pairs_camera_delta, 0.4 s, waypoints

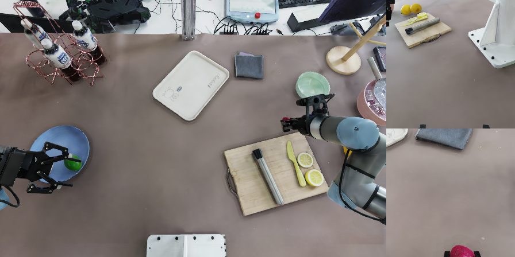R 363 -26 819, -15 -12 98, 96 -24 12, 31. L -358 133 641, 74 31 60, -26 95 -17, 69. Camera 816, 1 -35 -94

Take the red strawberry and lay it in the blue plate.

R: position x=-162 y=-13 z=-66 rotation rx=+5.7 ry=-27.0 rz=+0.0 grip=-31 | L: rotation rx=-0.1 ry=+0.0 rz=+0.0 grip=-1
